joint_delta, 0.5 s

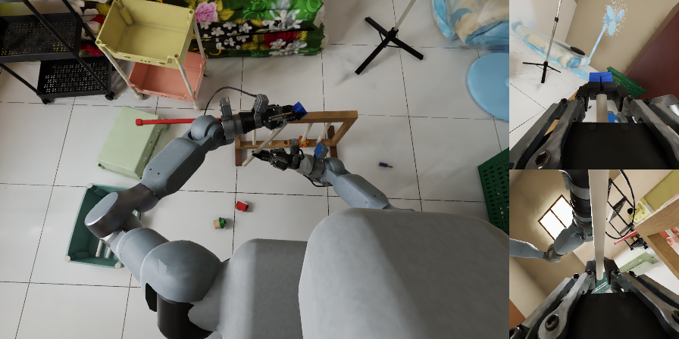R joints -40 70 -29 58 69 6 -68, 388 129 309, 6 96 27, 79 12 -61, 15. L joints 36 -44 18 -88 -71 8 43, 498 -2 423, 30 -95 -2, -83 -27 49, 36. Camera 75 114 1201, 28 1 -96, 6 -100 0

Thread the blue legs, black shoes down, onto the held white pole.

R500500499501499500499485 L409509533496533645500464
